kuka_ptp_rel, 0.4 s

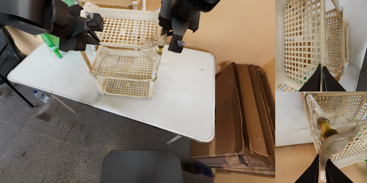R joints -101 27 97 -107 8 68 5, 568 -57 349, 41 24 -88, 8 95 29, 10. L joints 70 -54 -66 112 49 -42 -52, 532 150 342, 43 -47 -78, -84 11 -53, 3. Torso joints 40. Base. Camera 219 26 586, 50 0 -87, 0 -100 0

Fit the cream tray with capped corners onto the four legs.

R: PTP_REL {A1 -0.12, A2 0.31, A3 -0.04, A4 -0.07, A5 0.10, A6 -0.07, A7 -0.18}
R: GRIP(0.0)
L: PTP_REL {A1 -0.10, A2 0.03, A3 0.15, A4 -0.01, A5 -0.03, A6 -0.05, A7 -0.03}
L: GRIP(0.0)
